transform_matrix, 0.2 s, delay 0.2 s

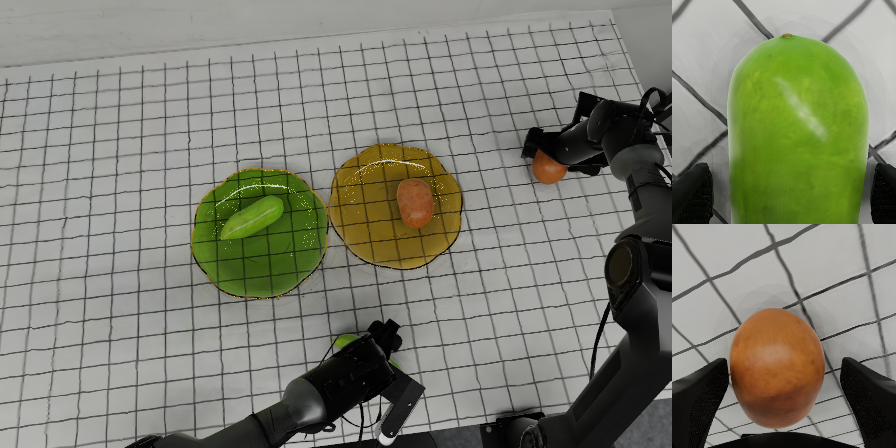R 480 -469 33, 24 -8 -97, 42 91 3, 85. L 156 -70 21, 5 -11 -99, -72 68 -11, 66. Camera 150 -10 776, 32 -4 -95, -12 -99 0
right matrix: -0.874 0.423 0.238 0.480 0.416 0.906 -0.084 -0.469 -0.251 0.025 -0.968 0.033; gripper: 0.085
left matrix: -0.692 -0.721 0.045 0.156 -0.720 0.684 -0.114 -0.070 0.051 -0.112 -0.992 0.021; gripper: 0.066

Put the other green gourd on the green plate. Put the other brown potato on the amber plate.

right matrix: -0.875 0.431 0.220 0.476 0.423 0.902 -0.084 -0.467 -0.235 0.020 -0.972 0.029; gripper: 0.066
left matrix: -0.688 -0.724 0.046 0.156 -0.724 0.680 -0.115 -0.070 0.052 -0.113 -0.992 0.020; gripper: 0.048
